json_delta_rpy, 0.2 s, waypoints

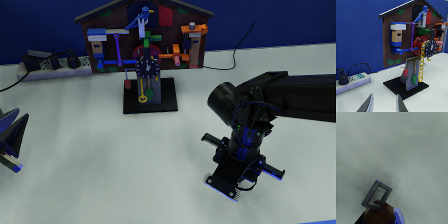R 294 -156 35, 0 0 -100, 65 76 0, 24. L 366 269 188, 79 -60 14, -61 -79 0, 22. Camera -43 22 618, 68 -6 -73, -9 -100 0

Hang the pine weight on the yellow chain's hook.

{"right": {"position": {"x": 12.7, "y": 3.7, "z": 26.8}, "rotation": {"roll": -0.4, "pitch": -3.8, "yaw": -2.3}, "grip": 0.00}, "left": {"position": {"x": 0.0, "y": -0.1, "z": 0.1}, "rotation": {"roll": 0.1, "pitch": 0.0, "yaw": -0.1}, "grip": 0.24}}
